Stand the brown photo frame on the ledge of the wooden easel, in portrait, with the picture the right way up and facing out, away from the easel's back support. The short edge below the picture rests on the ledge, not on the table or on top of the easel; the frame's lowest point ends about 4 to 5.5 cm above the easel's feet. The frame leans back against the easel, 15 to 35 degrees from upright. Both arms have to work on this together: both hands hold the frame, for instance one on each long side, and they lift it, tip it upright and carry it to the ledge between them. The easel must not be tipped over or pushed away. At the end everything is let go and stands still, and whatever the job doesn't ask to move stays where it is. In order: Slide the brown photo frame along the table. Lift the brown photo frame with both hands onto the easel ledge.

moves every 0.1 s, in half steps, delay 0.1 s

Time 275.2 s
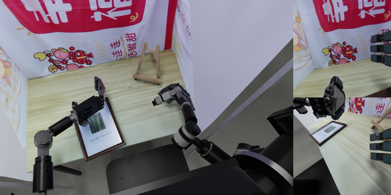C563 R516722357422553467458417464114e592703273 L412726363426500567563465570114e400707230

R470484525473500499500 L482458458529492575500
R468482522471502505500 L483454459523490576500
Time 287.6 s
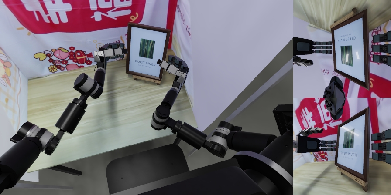C563 R522700400413497549476416452114e575698292 L471697416600502510493584553114e410676290

R489486468 L489488468
R484482452 L482486453
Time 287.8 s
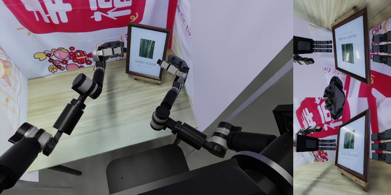C563 R521698397413497549476416451114e574698290 L470695413600502510493584554114e406678289

R478476440 L470482441
R474474432 L463478436
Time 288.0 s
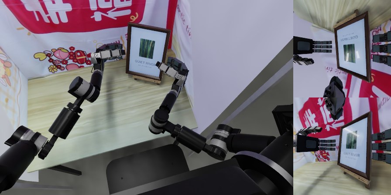C563 R519696391413497549476416451114e573697287 L468692407600502510493584554114e400681286

R477476438 L462480443
R479478446e490496489 L465484450
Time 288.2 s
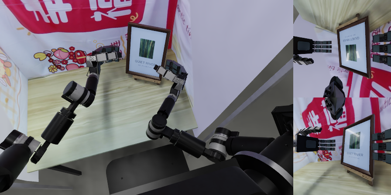C563 R516693384413497549476416451114e572697284 L464690401600502510493584554114e393683283

R483484464e495498503 L475488466
R489490477 L483494477
